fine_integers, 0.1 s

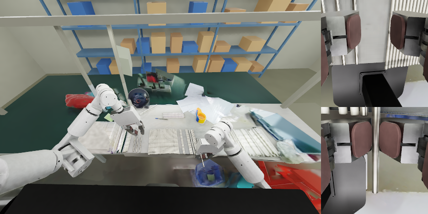R 367 -301 -10, 0 0 -100, -1 -100 0, 16. L 504 180 119, 1 -26 -97, 4 -96 26, 44. Base. Camera 63 -2 886, 69 2 -73, 2 -100 -1
36673,-30094,-983,-31383,174,-5,1580,50385,17953,11888,28771,572,128,4417,0,0,0

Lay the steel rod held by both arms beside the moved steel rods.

36674,-30098,-984,-31372,160,8,1519,50384,17955,11887,28774,576,130,4554,0,0,-2
